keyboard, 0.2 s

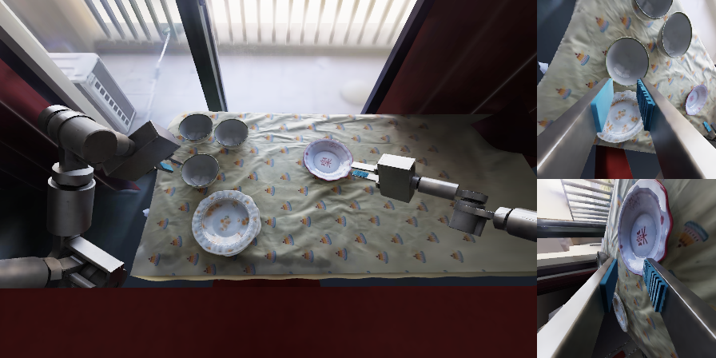R 297 663 385, -69 49 53, 39 87 -30, 28. L -262 557 338, 19 93 32, 80 -33 50, 26. Base. Head 0 62. Camera 767, 1 89 47, 100 -1 0

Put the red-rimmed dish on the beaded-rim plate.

R> d6 f6 w2 k1 l1 L> x1
